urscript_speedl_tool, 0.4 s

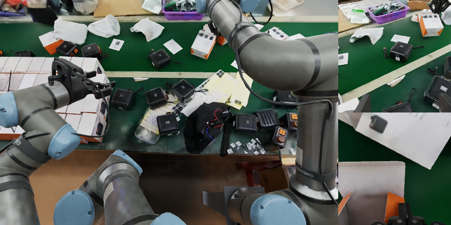R 241 676 729, -3 100 -5, 89 1 -46, 2. L -247 519 366, 42 58 70, 85 0 -52, 87. Camera 752, -2 92 40, 100 2 0

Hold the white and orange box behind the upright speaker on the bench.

speedl(in_tool([-0.017, -0.008, -0.052, 0.12, 0.53, -0.32]), a=5) # right
rq_move(255) # right
speedl(in_tool([0.000, 0.000, 0.000, 0.00, 0.00, 0.00]), a=5) # left
rq_move(0) # left
